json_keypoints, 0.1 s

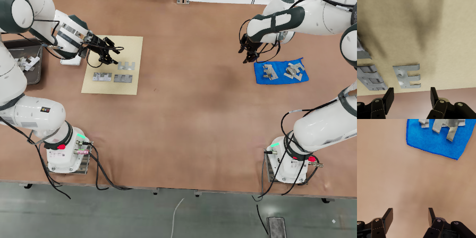R 460 -319 125, -1 18 -98, -95 -31 -5, 62. L 465 352 63, 4 -61 -79, 100 -3 7, 63. Camera -285 1 1067, 37 0 -93, 4 -100 2
{"right": {"points": [461.8, -341.3, 242.5, 499.4, -306.5, 126.5, 421.3, -332.1, 122.6]}, "left": {"points": [460.8, 425.2, 158.1, 506.7, 351.2, 65.6, 423.5, 353.4, 60.2]}}

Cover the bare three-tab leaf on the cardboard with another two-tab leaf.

{"right": {"points": [453.6, -376.6, 245.0, 491.3, -343.2, 128.5, 413.7, -371.8, 124.6]}, "left": {"points": [449.9, 437.1, 197.7, 492.1, 364.6, 102.5, 410.6, 375.4, 94.0]}}
